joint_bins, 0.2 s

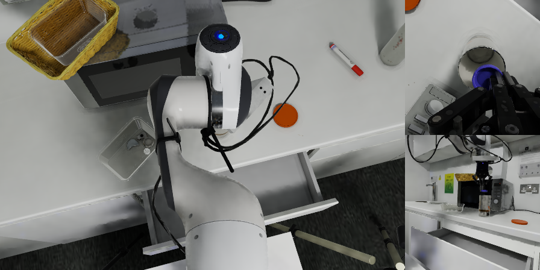R joints -5 -11 -9 -122 -2 111 -47, 486 -119 166, 0 0 -100, -57 82 -1, 6. Camera 140 -8 1050, 31 -7 -95, -22 -97 0

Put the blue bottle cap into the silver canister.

127 129 127 129 128 128 126 0
